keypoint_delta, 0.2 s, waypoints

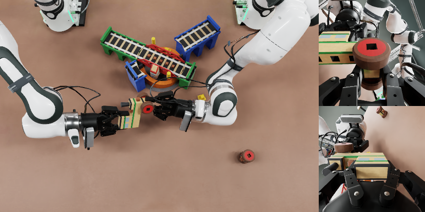R -145 888 252, 93 34 16, -20 81 -54, 64. L -59 849 310, -97 -20 11, 23 -81 55, 32. Camera 1059, -1 94 33, 100 1 0

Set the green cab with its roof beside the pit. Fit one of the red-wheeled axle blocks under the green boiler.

R501500499492531480508466524 L500498500493526481508475515
